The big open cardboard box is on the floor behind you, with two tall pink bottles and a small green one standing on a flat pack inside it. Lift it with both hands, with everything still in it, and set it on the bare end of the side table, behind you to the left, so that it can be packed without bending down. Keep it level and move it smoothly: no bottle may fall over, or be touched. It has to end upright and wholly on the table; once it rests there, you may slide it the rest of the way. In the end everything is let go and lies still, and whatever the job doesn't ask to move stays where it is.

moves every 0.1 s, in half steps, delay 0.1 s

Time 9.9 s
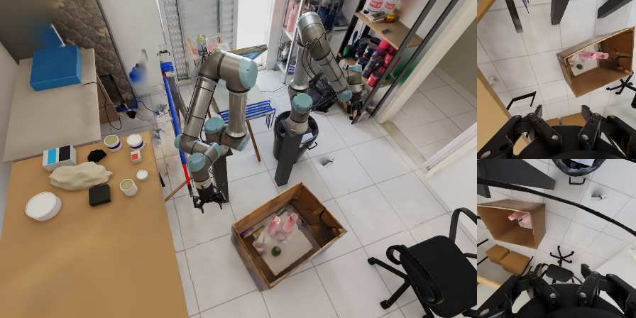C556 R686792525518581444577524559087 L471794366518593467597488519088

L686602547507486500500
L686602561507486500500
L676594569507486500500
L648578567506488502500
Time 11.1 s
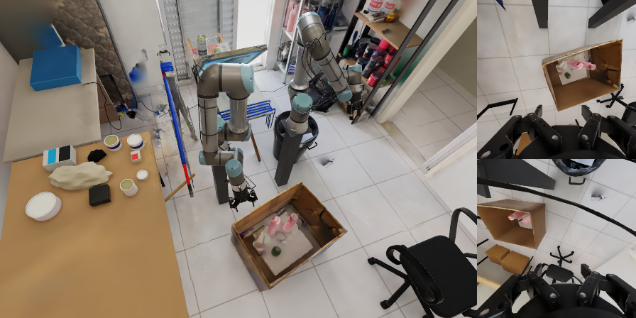C556 R686792525518581444577524559087 L507813379521594473595487527088

hold
L501502496
L502510479497498501500
L503522456496496499500
L507538425491494499500
L509558397487490498500
L514582376484488499500
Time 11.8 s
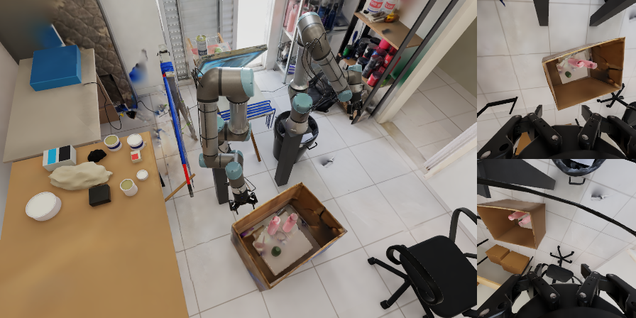C556 R686792525518581444577524559087 L507816373521593472595487529088

L517610361479484498500
L520638357477484499500
L523664360477482499500
L525688372474482499500
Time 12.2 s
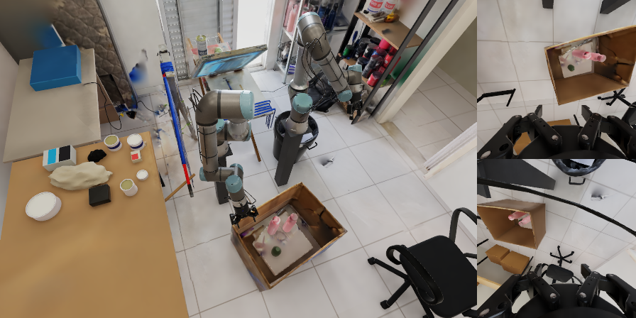C556 R686792525518581444577524559087 L509830356524591465593489536088

L526708392474480499500
L527722414474480499500
L527728443474480499500
L527726470476482500500
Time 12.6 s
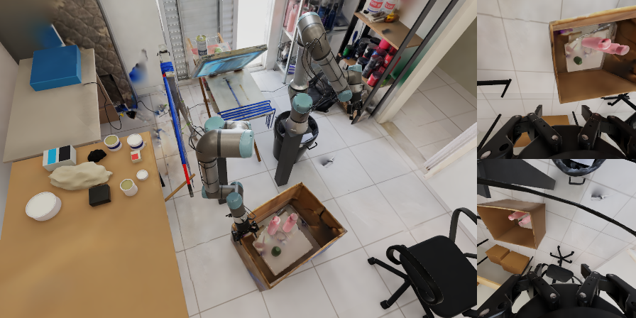C556 R686792525518581444577524559087 L512855343527586458590493544088

L525716495476482500500
L524698514478484500500
L521672526481486499500
L517640531486488500500
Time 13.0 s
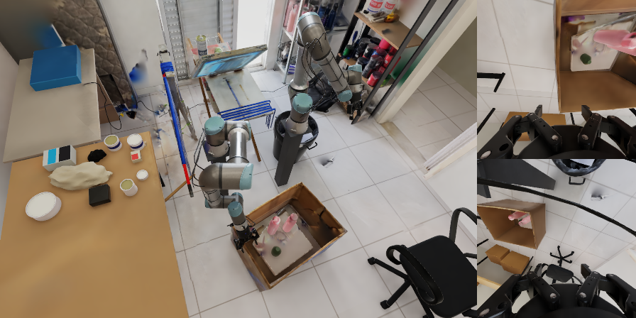C556 R686792525518581444577524559087 L515880342530582452586498550088

L512602528488492499500
L508566520493494500500
L504538512
L503518507
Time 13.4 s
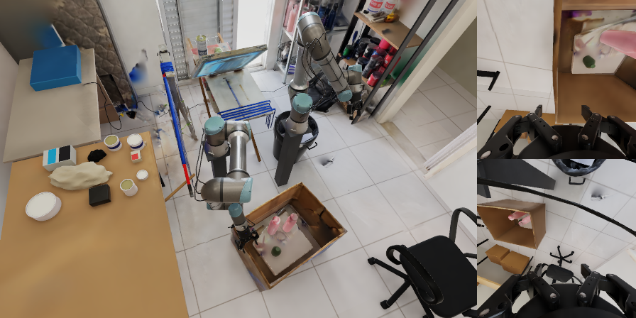C556 R686792525518581444577524559087 L517892346532580449585500553088

L502508501
hold
hold
hold
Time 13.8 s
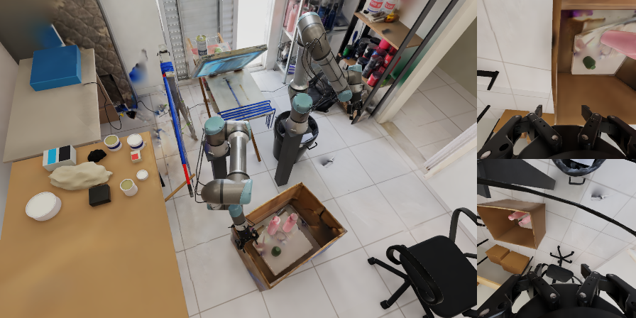C556 R686792525517581444577524559087 L517893346532580449584500554088

hold
R502502497
R512512489503502499500
R528524473506504502500
R546542454511506502500
R565562430513508502500
R579582402518508502500
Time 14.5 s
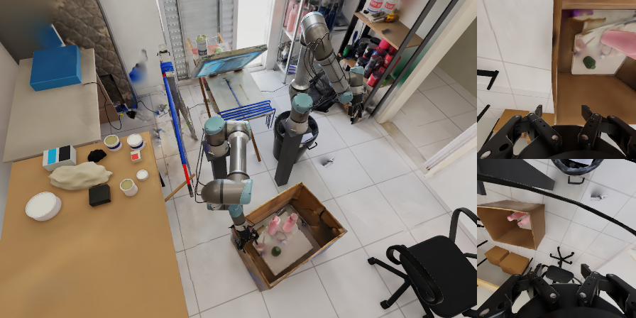C556 R690796521516583447578523559087 L517893346532580449584500554088

R588604374519510501500
R593624343522510500500
R588644313522512496500
R565616348518508495500
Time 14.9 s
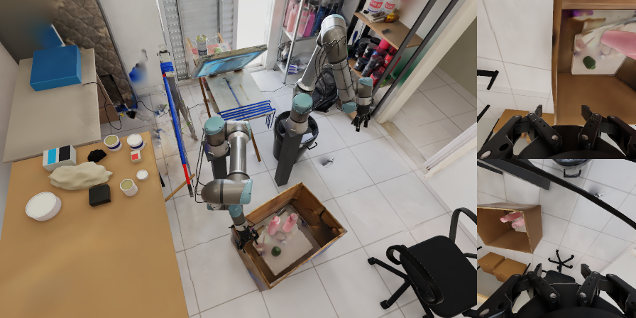C556 R700809506513587453580519557087 L517893346532580449584500554088

R552630325517508492500
R535644303517508490500
R523616339511506491500
R505638312511506488500
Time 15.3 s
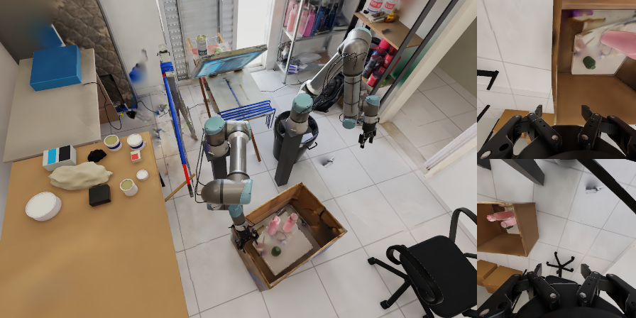C556 R707825484514590459583512555087 L517893346532580449584500554088

R482654292509506487500
R480626331506504487500
R454646311505506486500
R425660301502506482500
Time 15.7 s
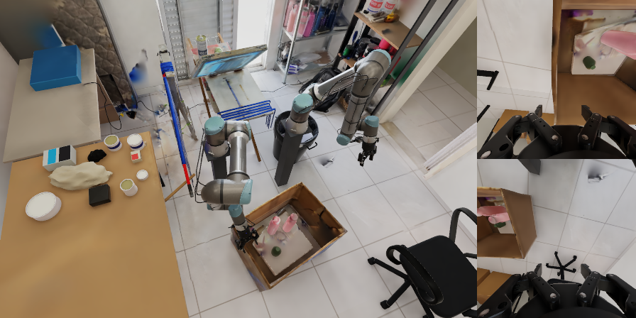C556 R705841462518591462584506554087 L517893346532580449584500554088

R433628343500504486500
R405644334497504483500
R379650340492504483500
R399620375493502486500
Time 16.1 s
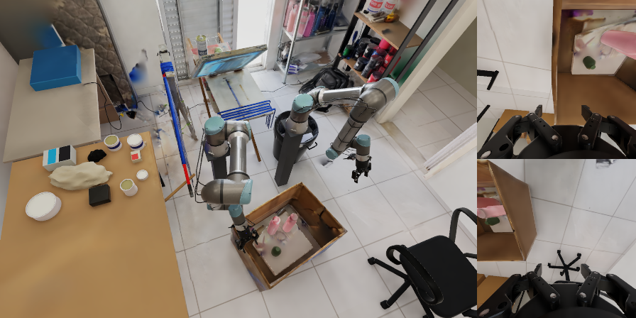C556 R696859442523590462585500552087 L517893346532580449584500554088

R374628380489502485500
R357630393486502485500
R338636404481504485500
R327634421479504485500
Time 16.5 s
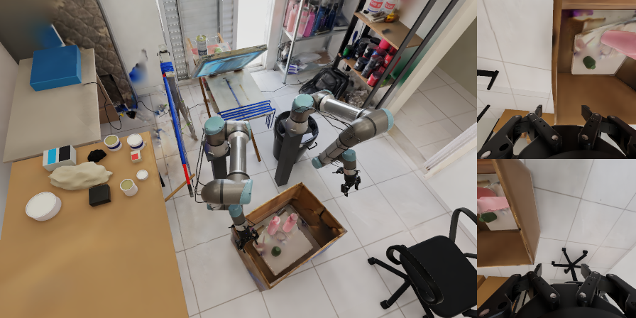C556 R681875427528586458586497551087 L517893346532580449584500554088

R327624445476504489500
R340608468477504491500
R359590486477504494500
R382572499479504495500
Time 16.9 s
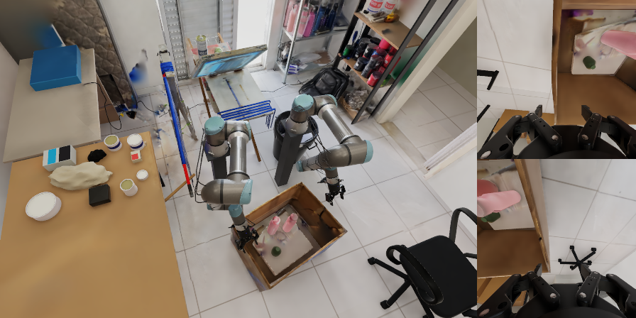C556 R660889420532580449587497550087 L517893346532580449584500554088

R409554506482502498500
R435538507487502498500
R459522506491502499500
R478512504
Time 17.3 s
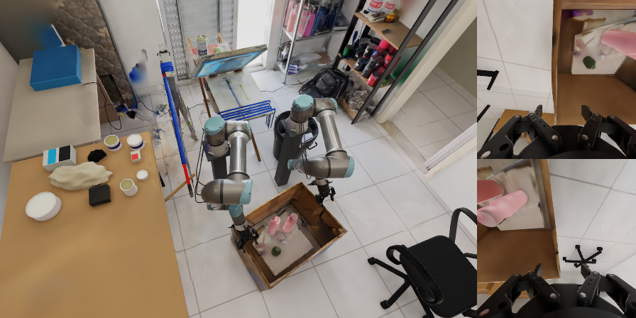C556 R650896421532576444587500549087 L517893346532580449584500554088

R489506502
R494504501
hold
hold
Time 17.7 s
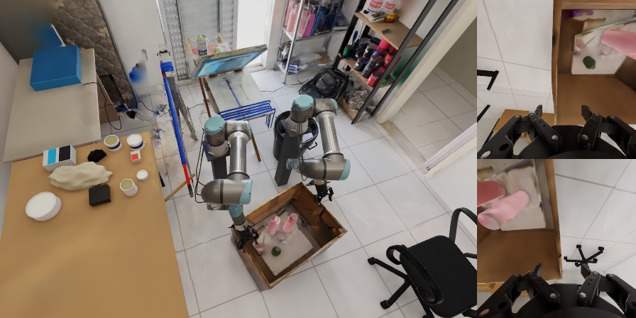C556 R649896421532576443587500549087 L517893346532580449584500554088

hold
hold
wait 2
R498508499500498500482 L495510497500500500482
R496518499500498500482 L488520492500500500482
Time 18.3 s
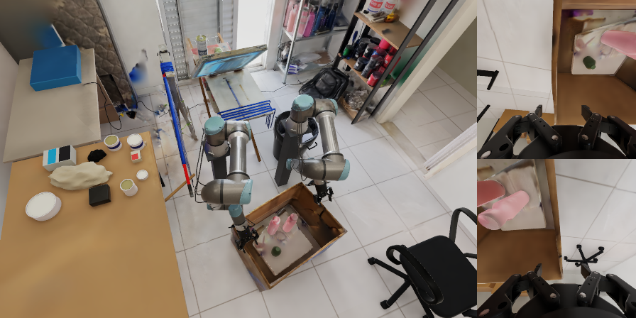C556 R648897421532575443587500549087 L517893346532580449584500554088

R493528500500498500482 L483530489500500500482
R490534500 L481538489
R490538500500498500495 L479542488500498500492
R490534500 L482538490
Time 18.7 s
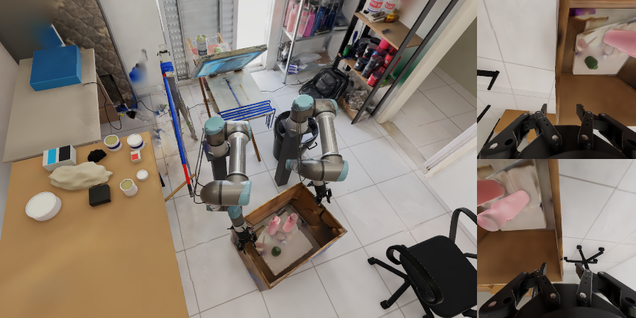C556 R647900421532575443587500549069 L515896344532580449584500554070

R493536500500498500482 L487540494500498500483
R496540499500500500482 L492544497502498501483
R497542501500500500482 L496546499502500501483
R500544500 L499546502
